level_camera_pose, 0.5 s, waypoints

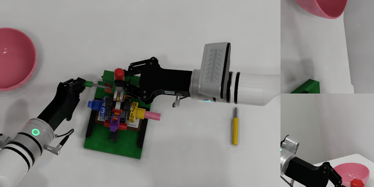R -35 846 297, -96 24 17, 20 11 97, 18. L -123 900 301, 41 48 77, 10 -87 49, 11. Camera 1035, 0 95 30, 100 0 0
R491711324404524517520511597018 L469725325541548577510413549011

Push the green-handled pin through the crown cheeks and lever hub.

R491711324404524517520511597000 L472725325541548577510413549000
